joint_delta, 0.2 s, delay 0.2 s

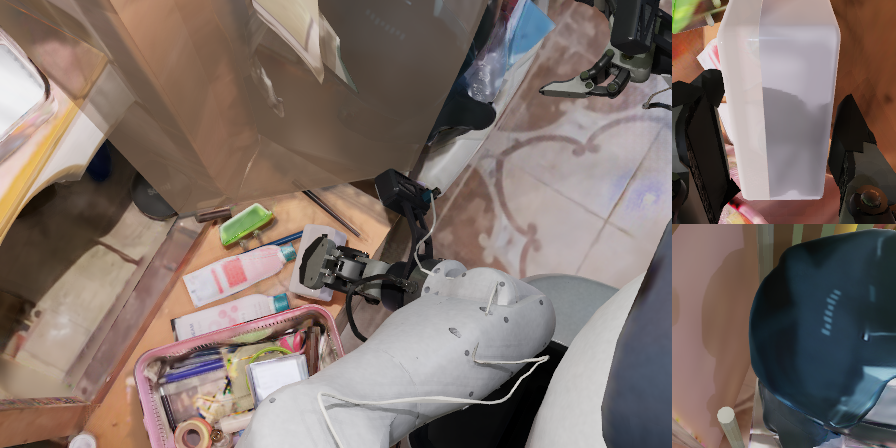R joints -145 -83 129 -131 -65 -37 -1, 251 -351 158, 93 25 -28, 27 -96 3, 121. L joints -1 -104 44 -96 50 57 -85, 352 -20 44, 77 11 -63, -62 -16 -77, 40. Camera 280 82 1078, 8 -15 -99, -88 -48 0

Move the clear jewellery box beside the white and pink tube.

L502511497505500488512521
